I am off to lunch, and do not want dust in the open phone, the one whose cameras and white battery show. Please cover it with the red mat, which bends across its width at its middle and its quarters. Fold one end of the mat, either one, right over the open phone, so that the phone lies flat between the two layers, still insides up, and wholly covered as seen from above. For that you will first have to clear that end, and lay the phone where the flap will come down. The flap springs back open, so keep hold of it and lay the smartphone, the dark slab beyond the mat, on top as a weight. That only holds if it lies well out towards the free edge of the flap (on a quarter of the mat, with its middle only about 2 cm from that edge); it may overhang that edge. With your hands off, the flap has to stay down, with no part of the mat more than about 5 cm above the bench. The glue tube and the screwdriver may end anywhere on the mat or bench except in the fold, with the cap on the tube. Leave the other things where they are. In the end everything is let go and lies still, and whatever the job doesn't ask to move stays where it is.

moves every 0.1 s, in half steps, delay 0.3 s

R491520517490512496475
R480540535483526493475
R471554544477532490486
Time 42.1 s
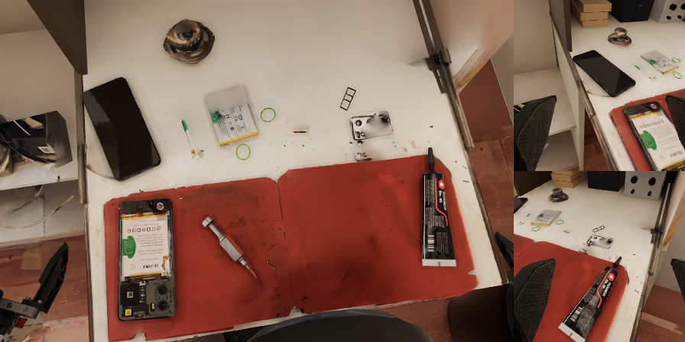C572 R569631283448525582585504553082e568636213 L432637277524527593597492477082e452643209

R469558546475534490500
R471560546474534488500
R469562546472534488500
R480542527481522491500
R482538522483520493500
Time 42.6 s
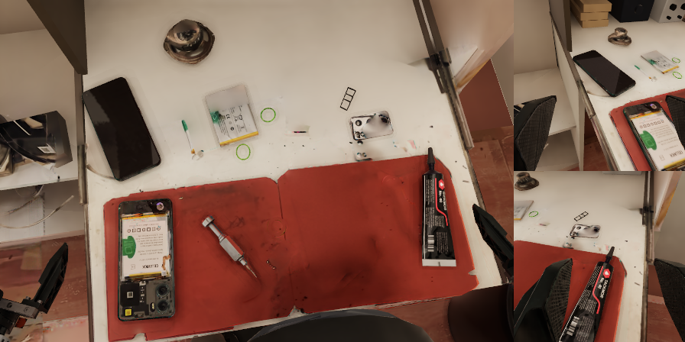C572 R565640291466537586594507534057e565640216 L432637277524527593597492477082e452643209

R486538522483522493500
R482536526483520493500e488514541
R485534518485518492500e489510529
R482528513489512494500
R482524511490508498500
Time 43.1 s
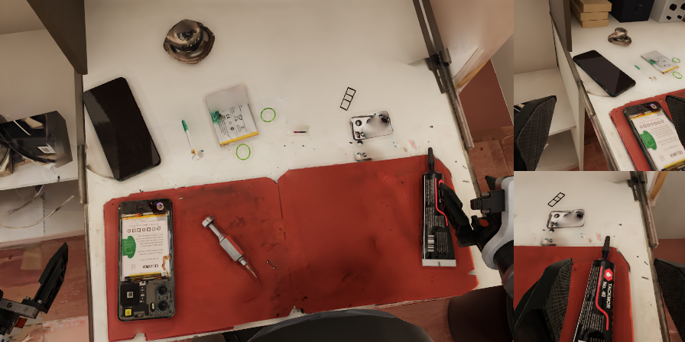C572 R561650299485551585599505514057e561644225 L432637277524527593597492477082e452643209

R486520510492506499500
R491516507494506497500
R493512507496506497500
R493508509496504497500
R493508509496504497500
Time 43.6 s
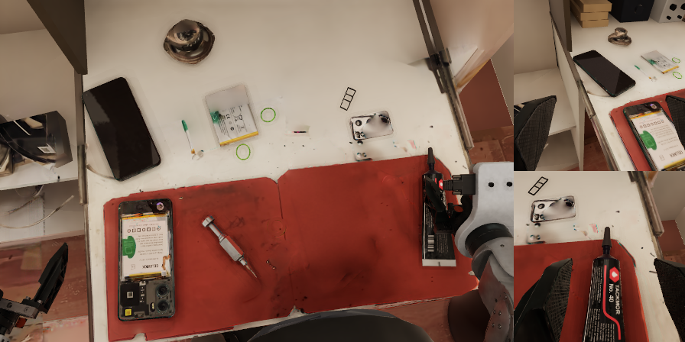C572 R559655301495558581600502505057e559646230 L432637277524527593597492477082e452643209

R493510509496504497500
R495506505
R495502505
R495498503e508498499
R495496503e508498499
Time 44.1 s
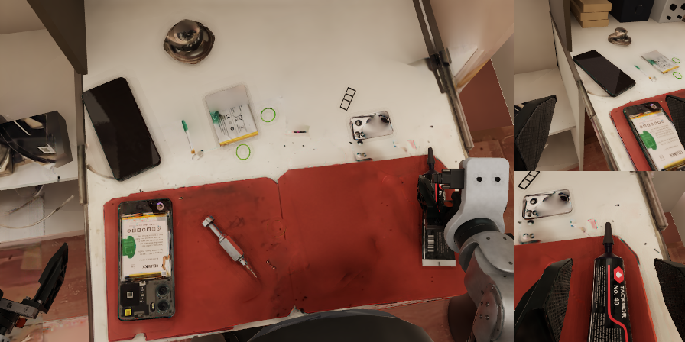C572 R558658302499561579600501501057e557647232 L432637277524528593597492477082e452643209

R489494504
R493496503
R495496503
R498496502
hold
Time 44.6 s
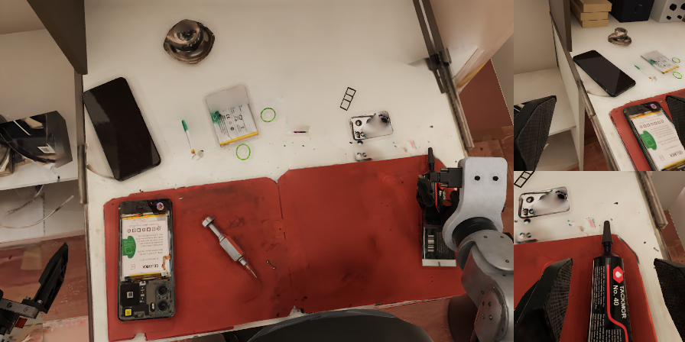C572 R559658302500562579600500500057e557646232 L432637277524528593597492477082e452643209

hold
hold
hold
R502516502
R502530502
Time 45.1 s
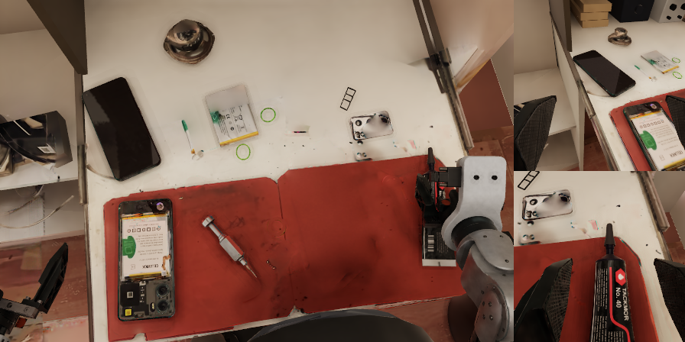C572 R558658303499561579600501500057e557646232 L432637277524528593597492477082e452643209

R501536504
R503522505
R503518505
R504518501
R504518501
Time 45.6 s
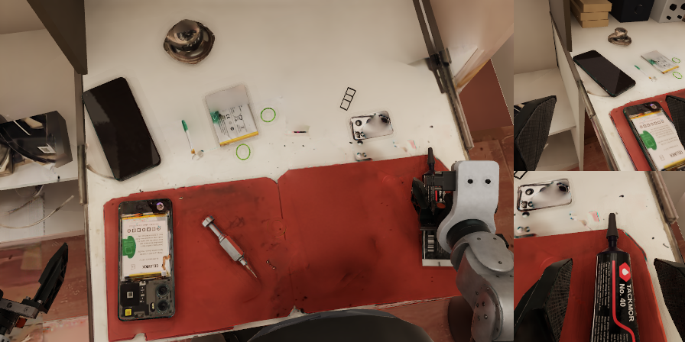C572 R558662303499561579600501501057e558646228 L432637277524528593597492477082e452643209

R502516500
R502516500
R502516498e508496489
R502516500e508496489
R500510500
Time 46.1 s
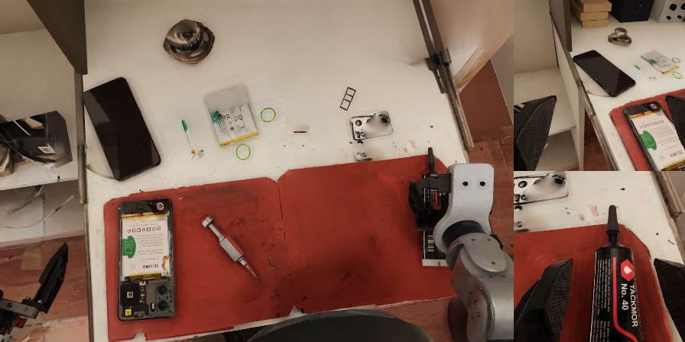C572 R558666303499561579600501501057e558646226 L432637277524528593597492477082e452643209

R498506500
hold
hold
hold
hold
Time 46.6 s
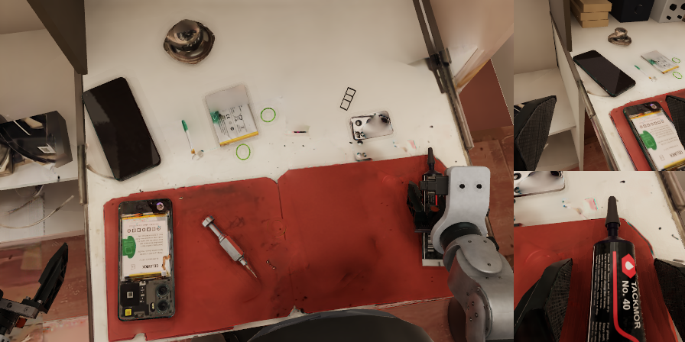C572 R558668303499561579600500500057e559645225 L432637277524528593597492477082e452643209

hold
hold
hold
hold
hold
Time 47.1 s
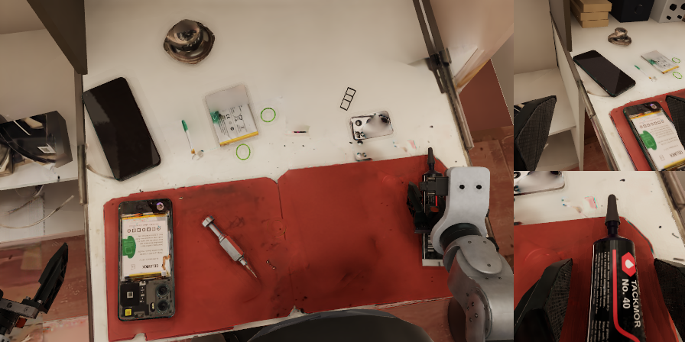C572 R558668303499561579600500500057e559645225 L432637277524528593597492477082e452643209

R500500500500500500460
R500500500500500500460
R500500500500500500460
R500500500500500500468
R500500500500500500468
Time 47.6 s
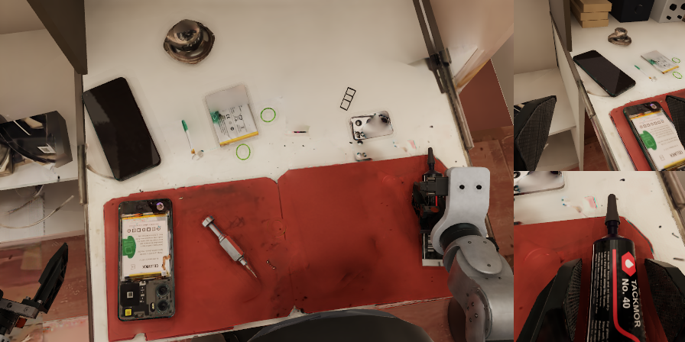C572 R558668303500561579600500500038e559645225 L432637277524528593597492477082e452643209

R500500500500500500468
hold
hold
hold
hold
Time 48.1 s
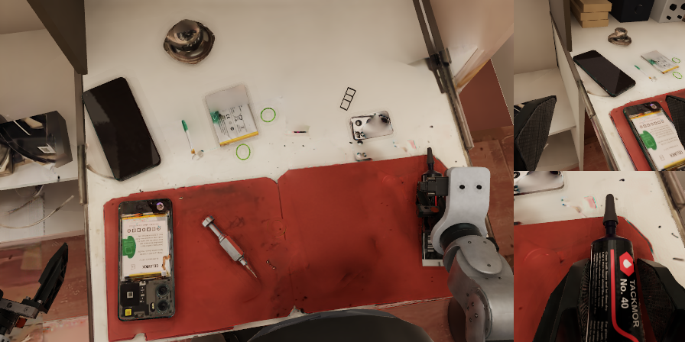C572 R558668303500561579600500500033e559645226 L432637277524528593597492477082e452643209

R491458509
R481414517
R459420532502494500490
R448468532496492499490
R441500539494490499490
R455502531496492499490
R459504532496494499490
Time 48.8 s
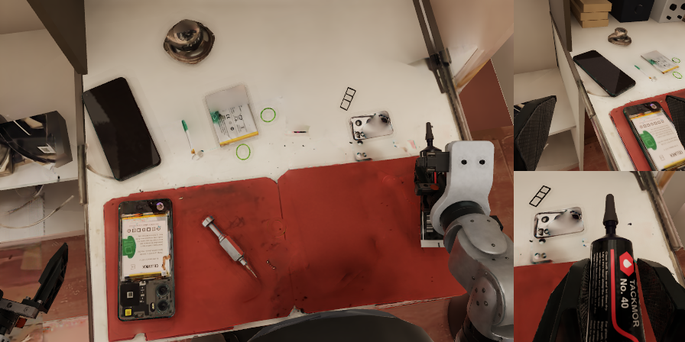C572 R554656308498559581600501502033e556646237 L432637277524528593597492477082e452643209

R451504541498492500490
R435502555500490500490e486488548
R453502539500494498490e497490534
R446500538500490502490
R438496545502488502490
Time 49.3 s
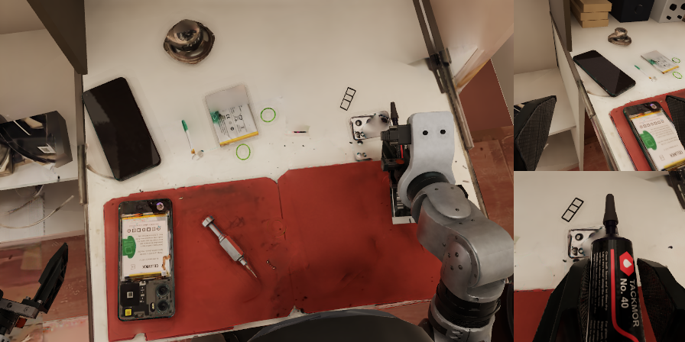C572 R543656317493561579600501508033e551646247 L432637277524528593597492477082e452643209

R430494558502488500490
R451498541500492500490
R455500542500494498490
R446498546502492498490
R432494558504490499490
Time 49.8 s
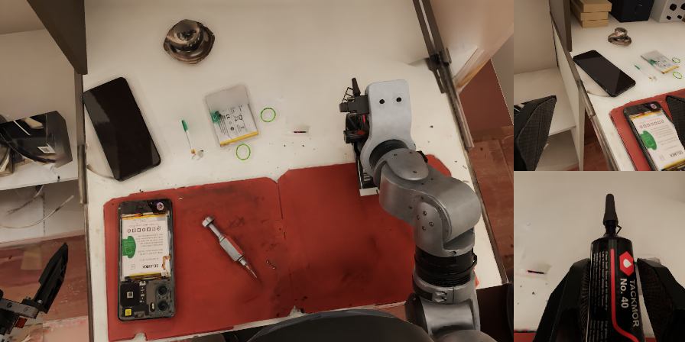C572 R531657326487562578599501515033e549643256 L432637277524528593597492477082e452643209

R451494541502492500490
R456508538502494500490
R456512538504494501490
R453512541504492501490
R462508535504494499490
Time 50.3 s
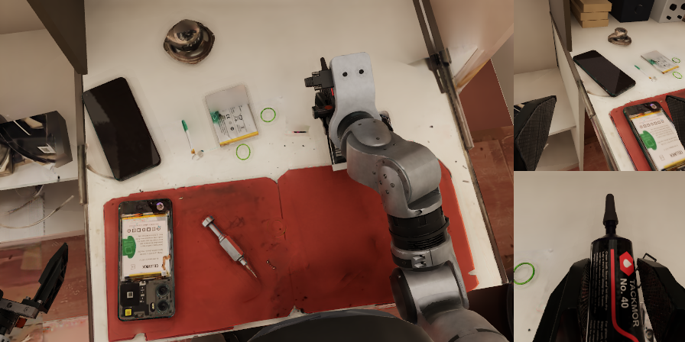C572 R521659335484563576598501520033e544639263 L432637277524528593597492477082e452643209

R474510524504496499490
R481510515506498499490
R486506512506498501490
R486502510506498501490
R491502509
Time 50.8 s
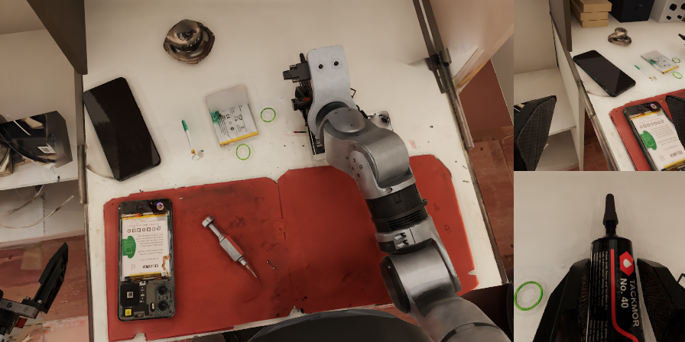C572 R515665340482563575597501522033e541636266 L432637277524528593597492477082e452643209

R491500509
R491498509
R489498508
R489498508
R489498504
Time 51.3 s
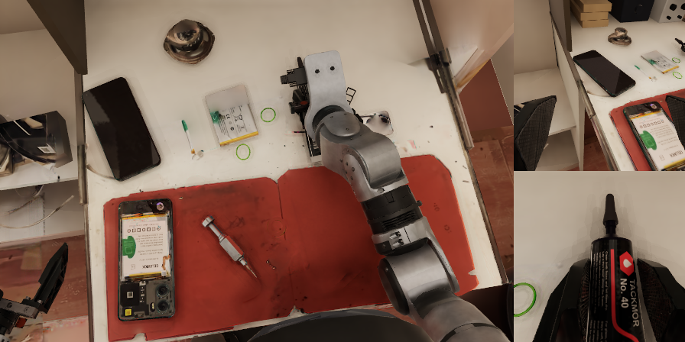C572 R514669341482563576597501522033e541636266 L432637277524528593597492477082e452643209

R491498503
R492498501
R492498501
R492498499
R492498499
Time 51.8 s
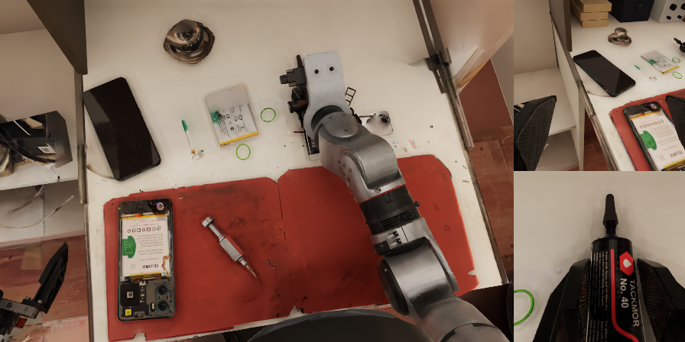C572 R514669342482561577598501522033e541636266 L432637277524528593597492478082e452643209

R492498499
R494498499
R496498501
hold
hold
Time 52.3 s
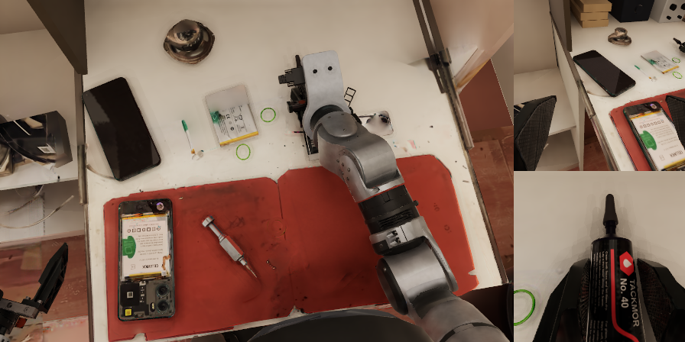C572 R513669342482561577597500523033e540636266 L432637277524528593597492478082e452643209

hold
hold
R500498500502500500525 L506504499500510510500
R500496500502500500525 L510508500503520521500
R507468493502500500521 L512512500502526527500
R516436488 L512510500502524527500
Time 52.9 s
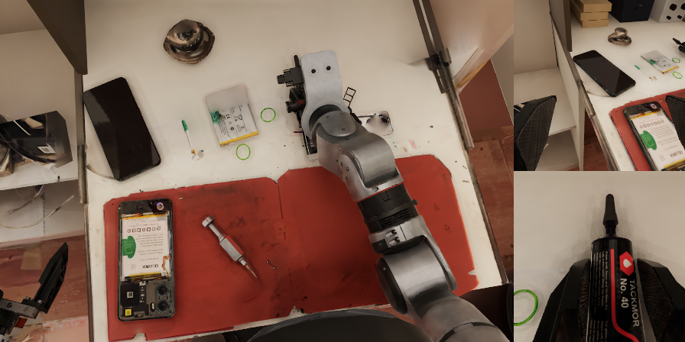C572 R513669342482562577597500523034e540636266 L432637277524527593597492477082e452643209

R518430487502500500500 L510508500501520520500
R519452485497486491500 L510508500503522523500e482482483
R517472482495472483500 L512510500502526525500e479478481
R517480480495464477500 L516510500506530527500
R506486475493460479500 L518508503508530528500
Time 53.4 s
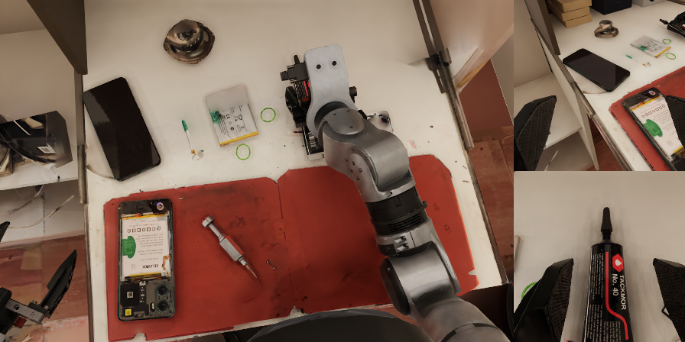C572 R515662339481562576597499525056e542636266 L434639277534531589592508462082e450641208

R508492473492460476500 L514510500506530529500
R514492472492460476500 L514510500503528531500e475476494
R515496470492460476500 L512512498503528531500e471470491
R513496470491460478500 L516510498506530529500
R512496472493460479500 L516506502508530526500
